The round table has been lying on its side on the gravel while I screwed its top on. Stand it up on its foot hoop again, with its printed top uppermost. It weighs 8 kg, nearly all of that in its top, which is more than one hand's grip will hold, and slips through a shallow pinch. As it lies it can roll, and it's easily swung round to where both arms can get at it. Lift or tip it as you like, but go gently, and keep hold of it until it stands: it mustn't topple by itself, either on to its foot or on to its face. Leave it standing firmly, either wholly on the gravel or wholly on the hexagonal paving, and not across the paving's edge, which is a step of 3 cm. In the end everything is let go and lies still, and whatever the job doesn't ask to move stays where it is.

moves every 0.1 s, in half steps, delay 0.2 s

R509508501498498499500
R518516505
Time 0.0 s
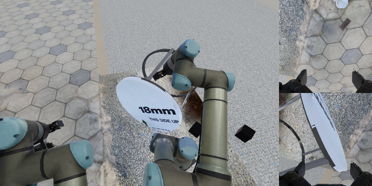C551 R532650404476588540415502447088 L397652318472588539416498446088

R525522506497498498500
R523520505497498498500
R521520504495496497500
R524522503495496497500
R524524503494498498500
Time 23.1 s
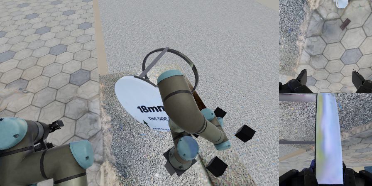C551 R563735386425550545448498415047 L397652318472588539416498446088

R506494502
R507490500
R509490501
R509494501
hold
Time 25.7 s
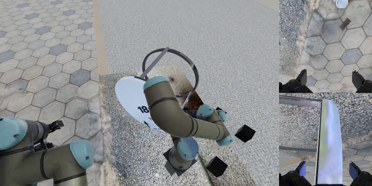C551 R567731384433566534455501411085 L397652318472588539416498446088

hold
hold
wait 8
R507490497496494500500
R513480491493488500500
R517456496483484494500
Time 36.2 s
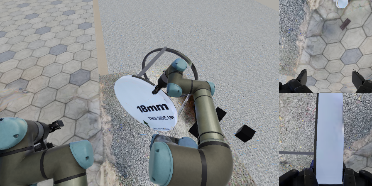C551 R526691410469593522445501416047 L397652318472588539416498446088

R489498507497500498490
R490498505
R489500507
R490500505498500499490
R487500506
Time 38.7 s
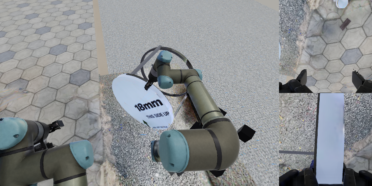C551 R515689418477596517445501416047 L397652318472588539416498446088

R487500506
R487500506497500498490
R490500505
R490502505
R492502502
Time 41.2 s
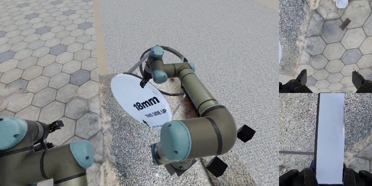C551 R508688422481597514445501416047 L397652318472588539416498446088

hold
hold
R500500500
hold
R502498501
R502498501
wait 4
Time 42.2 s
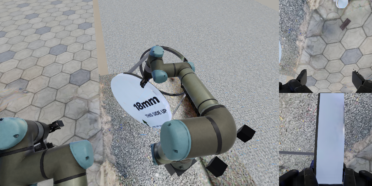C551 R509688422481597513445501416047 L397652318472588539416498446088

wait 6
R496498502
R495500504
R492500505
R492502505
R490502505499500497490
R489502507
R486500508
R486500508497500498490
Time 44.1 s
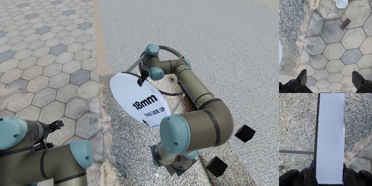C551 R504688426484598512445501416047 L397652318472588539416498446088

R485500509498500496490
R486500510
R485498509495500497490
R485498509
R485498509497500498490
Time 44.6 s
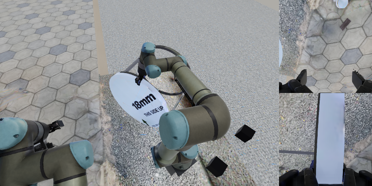C551 R500687428486598510445501417047 L397652318472588539416498446088

R485500509499498497490
R484502511498498496490
R484502511
R485502509497500498490
R483502508497500498490
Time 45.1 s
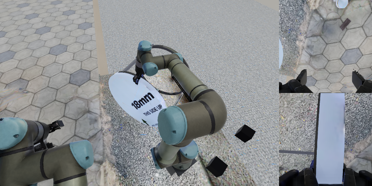C551 R498687430488599509446501416047 L397652318472588539416498446088

R483502508
R483502508498500496490
R486502508
R485502509496500495490
R486502508
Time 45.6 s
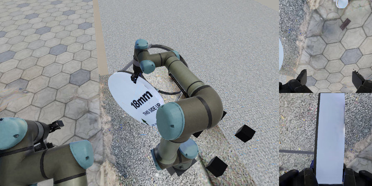C551 R494687432490599508445502416047 L397652318472588539416498446088

R483500508
R484500507497500498490
R483500508
R483500508495500497490
R485500509
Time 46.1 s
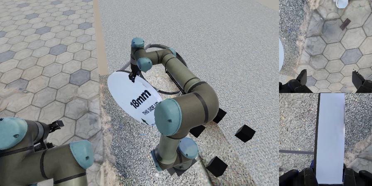C551 R491687435493600506445501416047 L397652318472588539416498446088

R485500509498500496490
R483502508
R482502510498500496490
R485502509
R485500509495500497490
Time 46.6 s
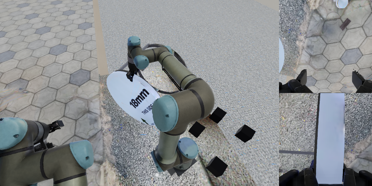C551 R488687437495600505445501416047 L397652318472588539416498446088

R486500508
R485500509498500496490
R483502508
R482502510498500496490
R485502509
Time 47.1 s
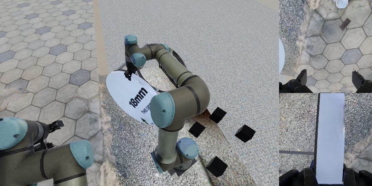C551 R484687439497600503445501417047 L397652318472588539416498446088

R485502509497500498490
R486502508497498498490
R485502509
R485502509498500496490
R483502508498500496490
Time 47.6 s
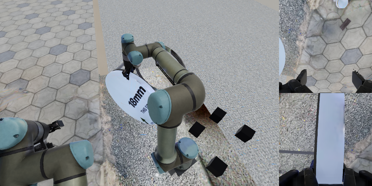C551 R481687442499600501445501416047 L397652318472588539416498446088

R483502508
R485502509497500498490
R483502508
R483502508497500498490
R483502508498498496490
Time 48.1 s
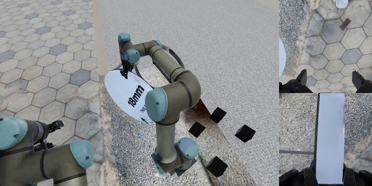C551 R478687444501600500445501417047 L397652318472588539416498446088

R483502508496498495490
R485502509
R485502509
R483502508497500498490
R483502508
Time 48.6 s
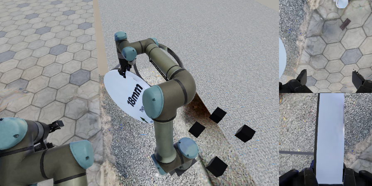C551 R475687446504600498446501416047 L397652318472588539416498446088

R483502508497500498490
R485504509498500496490
R482504510
R485502509
R485502509497500498490
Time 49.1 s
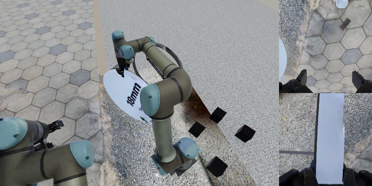C551 R472687448506600497445501416047 L397652318472588539416498446088

R483502508
R483502508497500498490
R484502507498500496490
R483502508
R483502508498500496490
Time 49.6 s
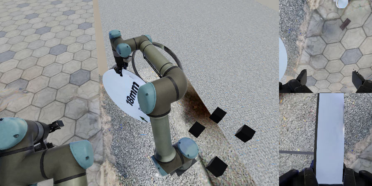C551 R468688451508600495445500416047 L397652318472588539416498446088

R485502509
R486502508497500498490
R490502505
R490502505
R491504504498500499490
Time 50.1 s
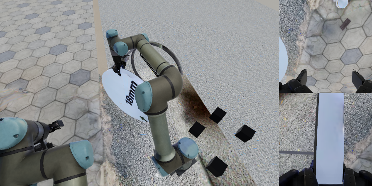C551 R466688453510599494445500416047 L397652318472588539416498446088

R490504505
R492502502
R493502503497500498490
R492502502
R492502502
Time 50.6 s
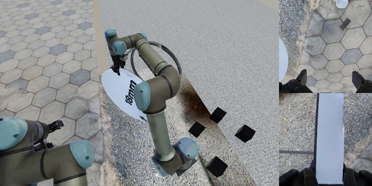C551 R464688454511599493445500416047 L397652318472588539416498446088

R492502502
R492502502
R492502502499500497490
R493502500
R493502503
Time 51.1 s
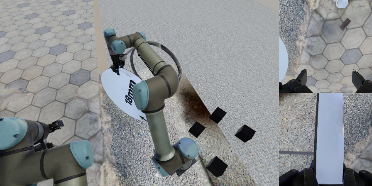C551 R463688454512599492445500416047 L397652318472588539416498446088

R495502504
R493502503
R494502501
R493504500
R492504502
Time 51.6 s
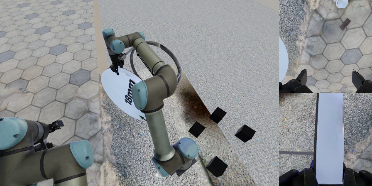C551 R462688455513599492445500416047 L397652318472588539416498446088

R494504501498500499490
R494502501
R496502500
R496502500
R496502500
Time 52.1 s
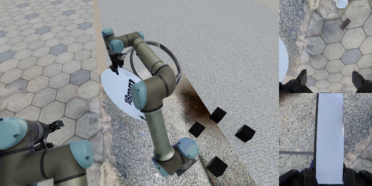C551 R461688456513599492445500416047 L397652318472588539416498446088

R496502500
R497502498
R500500500
hold
R502498501
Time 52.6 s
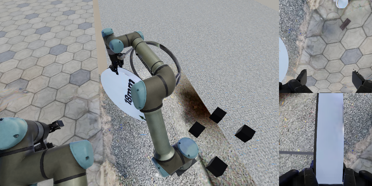C551 R461688456513599492445500416047 L397652318472588539416498446088

hold
hold
hold
hold
hold
hold
R497500501
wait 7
R500512500
R501512498
R501512498
R499512497
R500514496
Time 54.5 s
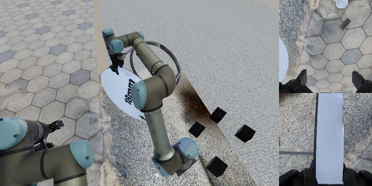C551 R461689456513599492445501417047 L397652318472588539416498446088

R499512494
R498512492
R497512493
R498510496
R498510496
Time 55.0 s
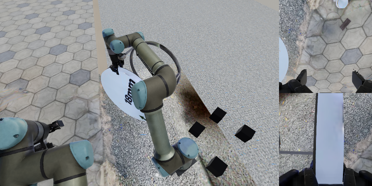C551 R462689456513599492445501417047 L397652318472588539416498446088

R499510494
R496512495
R498510496
R498510496
R498508496
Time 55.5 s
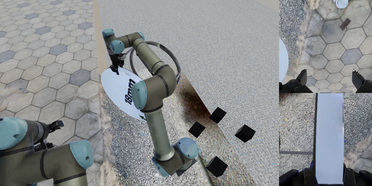C551 R462689456513599493445501417047 L397652318472588539416498446088

R498508496
R498508496
R498508496
R500500500500500500490
hold
R500498500
hold
hold
hold
hold
hold
R500500500
hold
hold
hold
hold
hold
R500502500
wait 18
R499500497
hold
hold
hold
hold
hold
hold
hold
R499498497
hold
hold
hold
hold
hold
hold
hold
hold
hold
R498500499
hold
R500500500
hold
hold
hold
hold
hold
hold
hold
R498500499500500500514
hold
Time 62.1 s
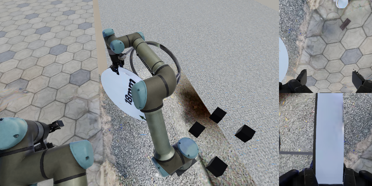C551 R462689456513599493445501417047 L397652318472588539416498446088

R498498499500500500521
R500496500500500500516
R513484491498502503522
R524474484496504507516
R533476478497502508515
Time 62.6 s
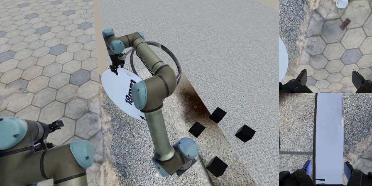C551 R462689456513599492445501417068 L397652318472588539416498446088

R531486481501500506507
R528492482
R527492484502500504500
R528492482502500504500
R528494482504500505500
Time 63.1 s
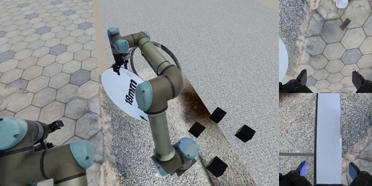C551 R469685452509599492444498417083 L397652318472588539416498446088

R528492482
R519494488502500504500
R519496488
R523500486502502504500
R528500482502502504500
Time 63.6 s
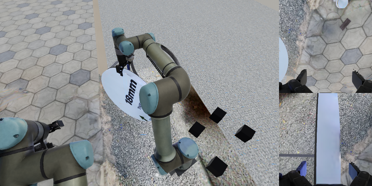C551 R475684448506600494444498417083 L397652318472588539416498446088

R528500482504500505500
R528500482504500505500
R528502482
R528502482502500504500
R520500487
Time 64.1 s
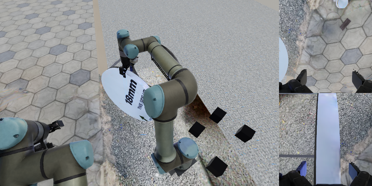C551 R480685444503600496443499418083 L397652318472588539416498446088

R520502487502500504500
R520504487502500504500
R528506482503500507500
R528504482503500507500
R528506482504500505500
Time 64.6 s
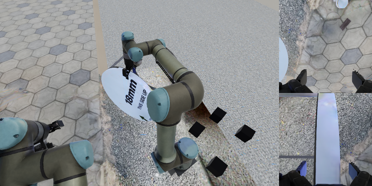C551 R485686440500600498444498417083 L397652318472588539416498446088

R527506484
R527506484502500504500
R520502487
R520506487504500505500
R520508487
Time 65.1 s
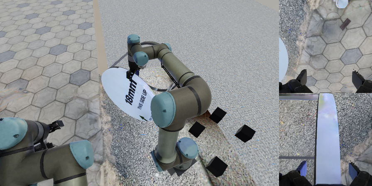C551 R491687436496600500444498417083 L397652318472588539416498446088

R527512484504500505500
R525510483503500507500
R525510483503500507500
R525510483504500505500
R525510483
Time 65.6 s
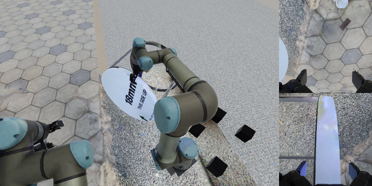C551 R496689433492600503444498417083 L397652318472588539416498446088

R520508487502500504500
R519508488502500504500
R519512488504500505500
R524516484504500505500
R524516484503500507500
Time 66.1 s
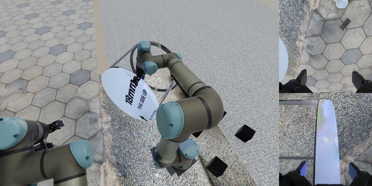C551 R501692430490599505444498417083 L397652318472588539416498446088

R524514484503500507500
R524514484504500505500
R524514484504500505500
R519512488
R516512489502500504500
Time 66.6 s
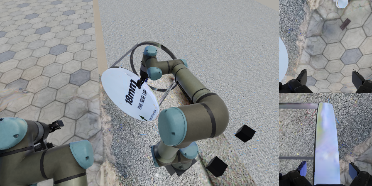C551 R506695426486599508444498417083 L397652318472588539416498446088

R516516489504500505500
R521520485506500506500
R523520486503500507500
R521518485503500507500
R520518487503500507500
